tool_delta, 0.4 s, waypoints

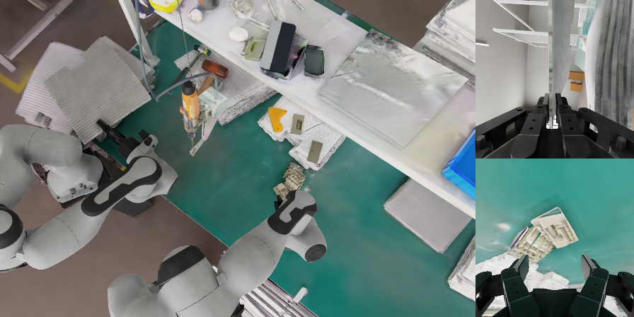R 196 1280 224, -10 76 64, -99 0 -16, 64. L -472 1114 450, -76 -11 64, -4 99 12, 7. Camera 1369, 0 96 28, 100 0 0

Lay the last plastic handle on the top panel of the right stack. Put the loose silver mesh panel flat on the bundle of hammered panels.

R501495501500499500501 L501518558502476505493
